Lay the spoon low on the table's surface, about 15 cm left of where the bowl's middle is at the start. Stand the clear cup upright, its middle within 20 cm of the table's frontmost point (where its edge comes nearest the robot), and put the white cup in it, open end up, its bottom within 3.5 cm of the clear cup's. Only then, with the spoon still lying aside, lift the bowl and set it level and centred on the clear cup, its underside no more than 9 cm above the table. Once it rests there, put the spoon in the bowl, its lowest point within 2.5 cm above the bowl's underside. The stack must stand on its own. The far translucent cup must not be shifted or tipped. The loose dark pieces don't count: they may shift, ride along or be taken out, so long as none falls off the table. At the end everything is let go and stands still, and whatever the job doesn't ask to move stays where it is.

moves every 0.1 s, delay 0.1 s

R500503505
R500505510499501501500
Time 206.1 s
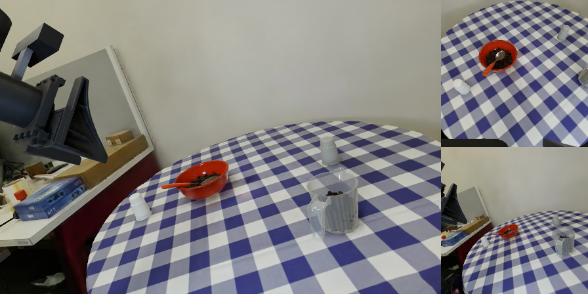C517 R443522347538567564586500449074

R500511519498503502495
R499518528496505503495
R499525536495506504492
R500528538494508505500
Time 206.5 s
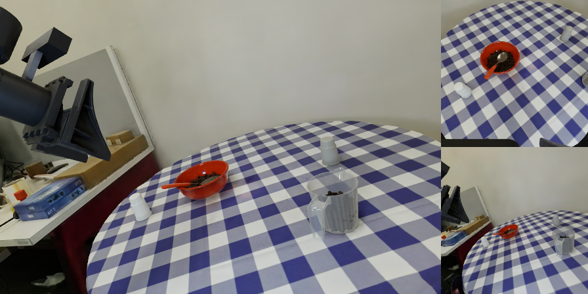C517 R442524353538568563586500449066

R502527539495509504492
R502525540496510504500
R501524540496510503494
R501525540496510504500
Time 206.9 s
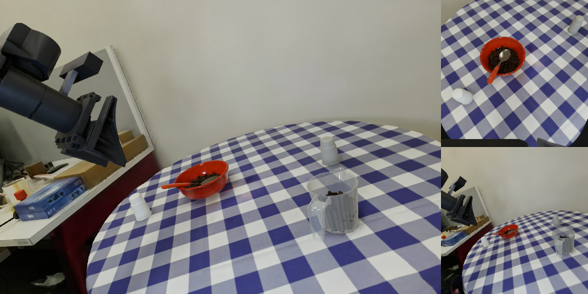C517 R442531366538573557583500444058

R500527539495509504493
R500529537494509504500
R499530535493509504493
R497532533492509505500
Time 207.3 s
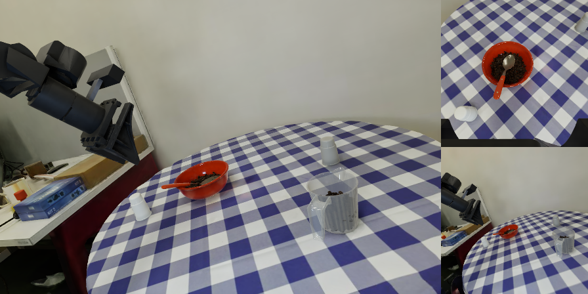C517 R443536381539575553579502439050

R496534531491509505493
R496536528490509505500
R496531515491507504500
R498532508491506504500
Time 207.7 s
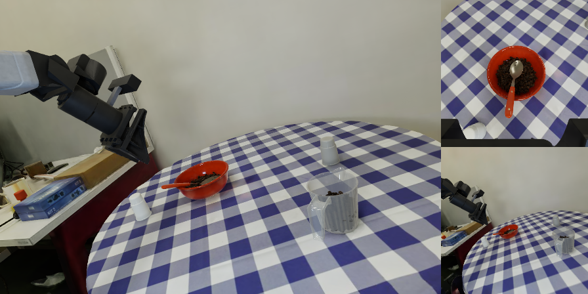C517 R443542395540578549575503434042

R499531504491506504500
R502530508492506504500
R500529504492505503500
R500530499491504503500
